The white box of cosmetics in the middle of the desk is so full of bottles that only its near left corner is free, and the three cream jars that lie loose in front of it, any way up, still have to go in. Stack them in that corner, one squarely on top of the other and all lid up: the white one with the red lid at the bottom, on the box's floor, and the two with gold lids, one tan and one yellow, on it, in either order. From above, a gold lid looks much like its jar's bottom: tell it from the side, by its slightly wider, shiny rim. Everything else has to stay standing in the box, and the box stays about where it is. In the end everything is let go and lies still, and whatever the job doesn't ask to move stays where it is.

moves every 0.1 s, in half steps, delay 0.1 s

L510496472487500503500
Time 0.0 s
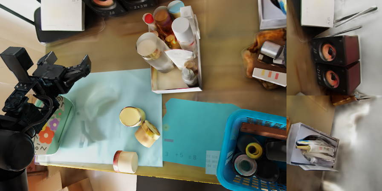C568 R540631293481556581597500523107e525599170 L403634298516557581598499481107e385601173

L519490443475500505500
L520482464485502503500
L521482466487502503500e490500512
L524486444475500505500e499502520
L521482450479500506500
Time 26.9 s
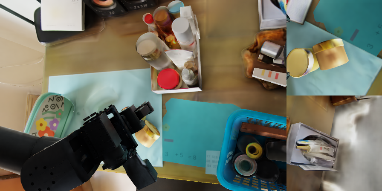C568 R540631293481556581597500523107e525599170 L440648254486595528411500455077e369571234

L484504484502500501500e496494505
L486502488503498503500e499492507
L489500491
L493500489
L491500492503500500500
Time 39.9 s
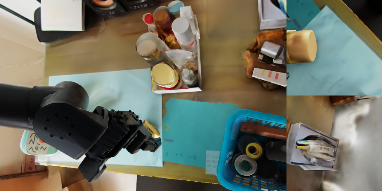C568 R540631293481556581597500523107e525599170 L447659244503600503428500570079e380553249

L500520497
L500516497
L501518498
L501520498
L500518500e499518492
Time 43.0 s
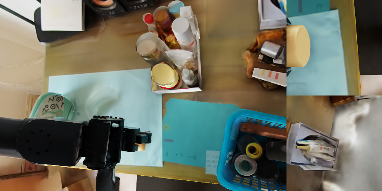C568 R540631293481556581597500523107e525599170 L437661240500600503400500505063e362565235

L486496491498462499490
L489504488498468499490
L491510489498474499490
L496506492498486499490
L503506497e497512487
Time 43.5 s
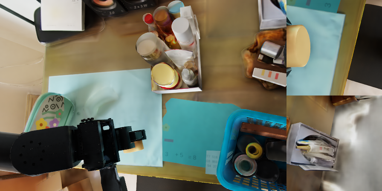C568 R540631293481556581597500523107e525599170 L433663238499600502402500479063e358569230

L504508501e502512491
L502514501
L503514503
L506512502
L506508500
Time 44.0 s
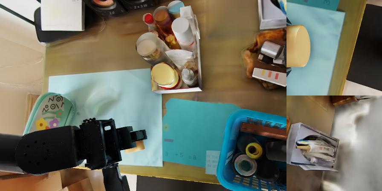C568 R540631293481556581597500523107e525599170 L433666238499600502402500479063e358571228

L504502498501500498516
L504498501501500498516
L504498501501500498514
L504498501500500500505
L504498501
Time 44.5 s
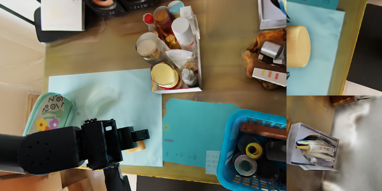C568 R540631293481556581597500523107e525599170 L433667238499600502402500478077e358571228

hold
hold
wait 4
L500476500
L500452500
L500460506484500494500
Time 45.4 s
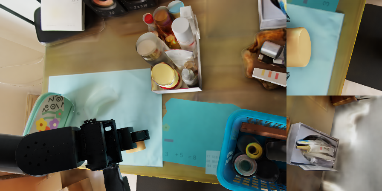C568 R540631293481556581597500523107e525599170 L434662238499600502402499479078e358570229

L499480510471500491500
L494488529470498493500
L494492526470498493500
L497494526470498493500
L496496523470500493500
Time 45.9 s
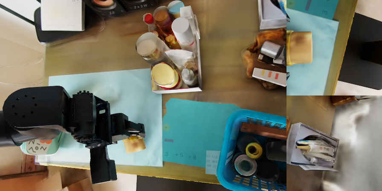C568 R540631293481556581597500523107e525599170 L433658239506595471402500479078e359566233

L496496523470500493500
L496496520468498494500
L497500516483498499500
L496500515484498497500
L497496510471500494500
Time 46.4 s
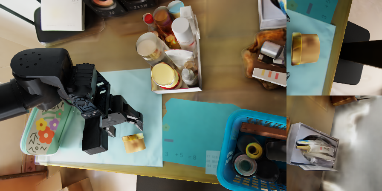C568 R540631293481556581597500523107e525599170 L433656242511585449402501479078e366566237

L494502513481500497500
L497504510481500497500
L498496506471500494500
L498504509481498497500
L497508503
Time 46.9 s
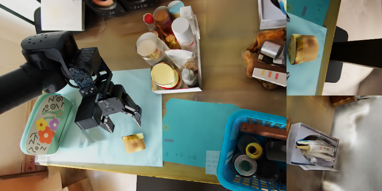C568 R540631293481556581597500523107e525599170 L433656245515573433402500479078e376570239

hold
hold
hold
L500518484
L500530472
L501532467
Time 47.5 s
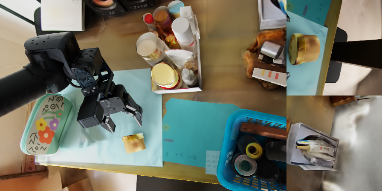C568 R540631293481556581597500523107e525599170 L433659242515573433402500479078e378572238

L502526473
L504514483
L503512487
L503512487
L502514486
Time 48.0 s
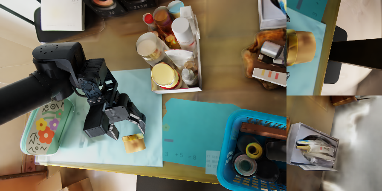C568 R540631293481556581597500523107e525599170 L433663239515572433402500479078e379574236

L503514487
L503512487
L502512488
L501512490
L501508493500500500460
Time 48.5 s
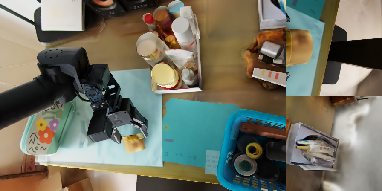C568 R540631293481556581597500523107e525599170 L434665236515572433402500479078e379575235

L500504494500500500460
L500502497500500500460
L498502499500500500460
L498502499500500500460
L498502499500500500460
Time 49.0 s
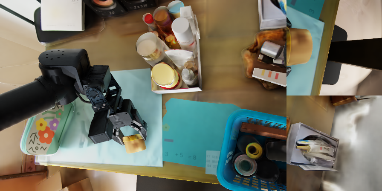C568 R540631293481556581597500523107e525599170 L434666236515572433402500479063e378575235

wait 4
L503476503506500502490
L505450507510502503490
L517440520523506501490
L525448532534510503490
L532450530537510502490
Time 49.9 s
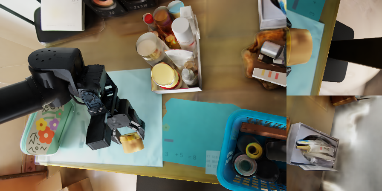C568 R540631293481556581597500523107e525599170 L435658239509582444402498482063e370569237

L531452531537510502490
L531454529536510501490
L530456530536510501490
L528460529536510501490
L529460527537510502490
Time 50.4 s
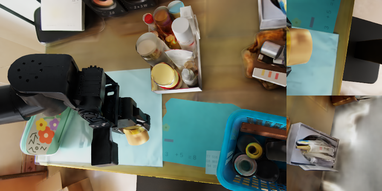C568 R540631293481556581597500523107e525599170 L443649248502598478401500490063e366562240

L529462524536510501490
L529464524534510500490
L529466524536510501490
L529466524536510501490
L530468523534512500490e513506503
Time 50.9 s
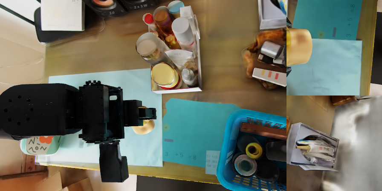C568 R540631293481556581597500523107e525599170 L448642255500600508400500497063e367560241

L529468524534510500490e514508502
L530472520535508498490
L530474520535510498490
L529476519534510497490
L526476522534510497490
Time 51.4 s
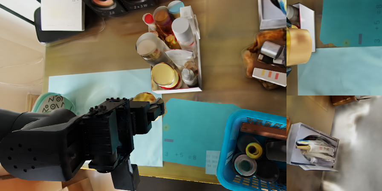C568 R540631293481556581597500523107e525599170 L455635263503590544400500506063e371562242

L515486510518506500490
L515488510517504499490
L519484518523506498490
L515488513520506498490
L508492509511502499490
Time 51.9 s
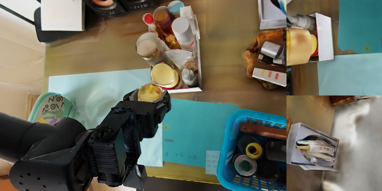C568 R540631293481556581597500523107e525599170 L459632266507581559401500511063e374563243

L506494508511502499490
L509492511514502499490
L509494508511502499490
L511492509513504497490
L511492512514504499490
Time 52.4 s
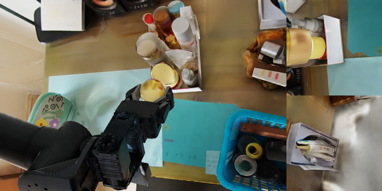C568 R540631293481556581597500523107e525599170 L461630269509574567401500514063e376564243

L508496506508502499490
L503496503
hold
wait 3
L502502523
L501504540
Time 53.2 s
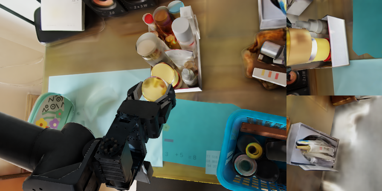C568 R540631293481556581597500523107e525599170 L462631270510572569401500515063e376564243

L500500537
L500500531
L500504528
L500502528
L501500524
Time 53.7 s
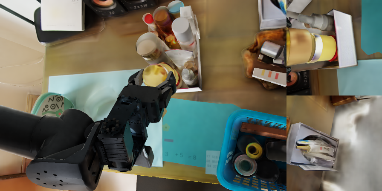C568 R540631293481556581597500523107e525599170 L462632278510572569401500514063e377563244

L501500517
L501504511
L502510507
L502514507
L502514504
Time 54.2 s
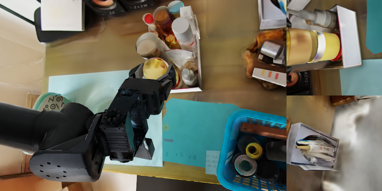C568 R540631293481556581597500523107e525599170 L462633281510571570401500514063e377562244

L502508501500500500515
L501504498500500500515
L500504497498500499512
hold
hold
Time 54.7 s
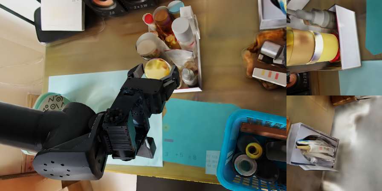C568 R540631293481556581597500523107e525599170 L462634281510571570401500514075e377563244

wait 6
L499484486
L496468471
L496454452500502500506
L496450442502502501506
L499464452500502500513
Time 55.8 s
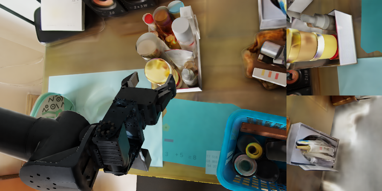C568 R540631293481556581597500523107e525599170 L461627273510571569401500514080e375562244

L501480467500502500510
L498486480500500500507
L499490483
L499490486
L499492486
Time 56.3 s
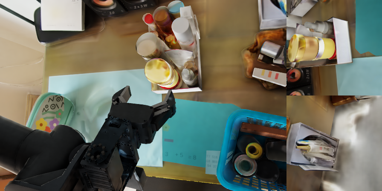C568 R540631293481556581597500523107e525599170 L460623267510572569401500515090e374562243

L500492487
L499492486
L501494490
L500498494
hold
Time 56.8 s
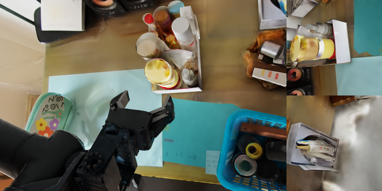C568 R540631293481556581597500523107e525599170 L460622264510572569401500515090e374562243

hold
hold
hold
hold
hold
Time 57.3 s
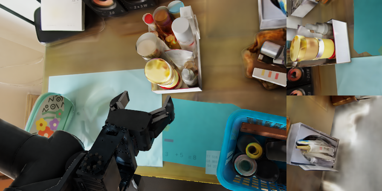C568 R540631293481556581597500523107e525599170 L460622264510572569401500515090e374562243

hold
hold
hold
hold
hold
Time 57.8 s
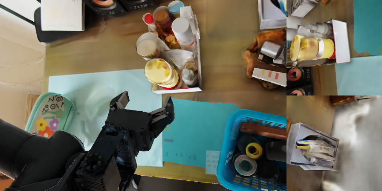C568 R540631293481556581597500523107e525599170 L460622264510572569401500515090e374562243

hold
hold
hold
hold
hold
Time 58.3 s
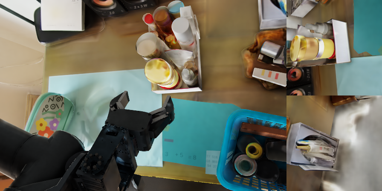C568 R540631293481556581597500523107e525599170 L460622264510572569401500515090e374562243

done
